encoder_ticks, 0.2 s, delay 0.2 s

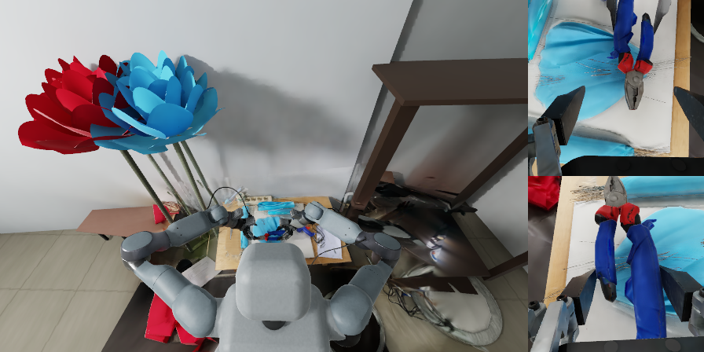R joints 8 47 -57 85 37 -19 -55, 476 -22 107, -6 64 -77, 100 9 -1, 59. L joints -33 -32 84 -102 -59 24 36, 467 89 162, 13 -61 -78, -98 -20 0, 86. Camera -125 0 1259, 68 4 -73, 3 -100 -3
2135,2587,1397,3011,2468,1837,1421,59,1673,1679,2998,887,1376,2326,2453,86

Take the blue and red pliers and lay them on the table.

2145,2604,1396,2996,2461,1849,1405,18,1675,1647,2997,907,1382,2315,2470,86
